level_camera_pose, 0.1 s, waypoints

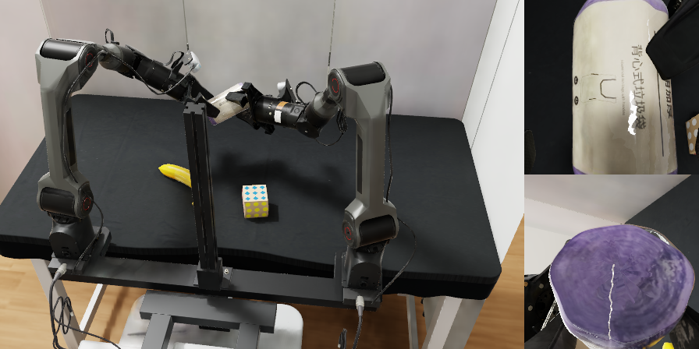R -63 792 1147, -80 21 56, 34 93 15, 54. L -124 796 1154, 82 57 3, 20 -24 -95, 100. Camera 979, 0 67 75, 100 0 0
R484698537420521556534593515054 L469699539582557503520476405100

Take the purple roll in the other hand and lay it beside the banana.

R484698537420520556534593515014 L473701539582557503520476405100
